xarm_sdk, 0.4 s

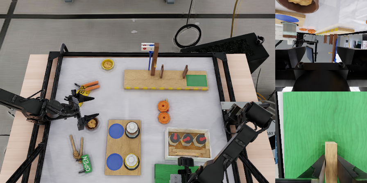R -283 -173 50, 2 25 -97, 100 -5 1, 13. L 30 199 103, 31 -90 -31, 94 34 -6, 80. Camera -314 8 1000, 43 -1 -90, 0 -100 1
right.set_servo_cartesian([-283.2, -172.7, 49.6, 179.6, -14.7, 87.1])
right.set_gripper_position(139)
left.set_servo_cartesian([30.4, 198.7, 102.5, -168.7, 71.9, 120.6])
left.set_gripper_position(850)

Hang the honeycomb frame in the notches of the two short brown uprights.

right.set_servo_cartesian([-282.2, -173.6, 62.0, 179.6, -14.7, 87.1])
right.set_gripper_position(287)
